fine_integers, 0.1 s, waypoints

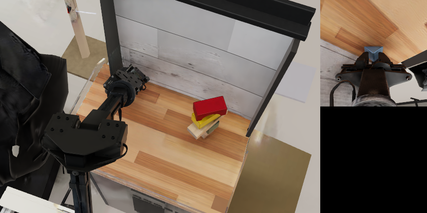R 385 103 25, 36 29 -89, -63 77 -1, 23. Camera -7 -129 862, 40 15 -90, 35 -94 0
38481,10289,2517,-9068,25230,2094,2265

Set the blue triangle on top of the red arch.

36667,10118,2402,-11665,24226,2574,2134
